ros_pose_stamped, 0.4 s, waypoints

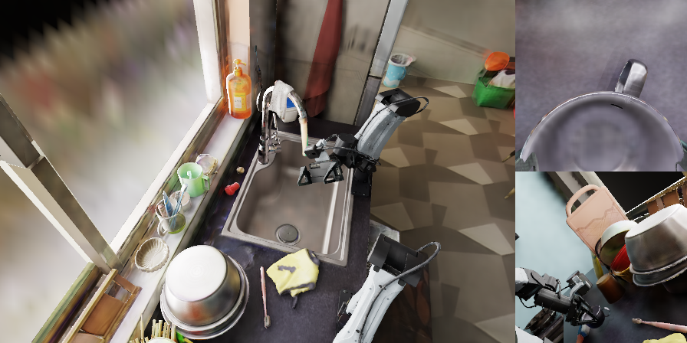R 191 -23 238, 37 91 20, 77 -19 -61, 98. L 139 504 60, 44 3 -90, -3 -100 -5, 75. Camera 184 642 982, 19 -65 -74, -96 -28 0
right_pose: {position: {x: 0.1910, y: -0.0225, z: 0.2383}, orientation: {x: -0.612, y: -0.161, z: -0.468, w: 0.617}}
right_gripper: {position: 0.0976}
left_pose: {position: {x: 0.1393, y: 0.5037, z: 0.0600}, orientation: {x: -0.974, y: 0.021, z: -0.227, w: 0.019}}
left_gripper: {position: 0.0753}

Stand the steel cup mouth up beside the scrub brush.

right_pose: {position: {x: 0.1909, y: -0.0226, z: 0.2385}, orientation: {x: -0.612, y: -0.161, z: -0.468, w: 0.617}}
right_gripper: {position: 0.0982}
left_pose: {position: {x: 0.1349, y: 0.4911, z: 0.0448}, orientation: {x: -0.975, y: 0.020, z: -0.221, w: -0.008}}
left_gripper: {position: 0.0982}
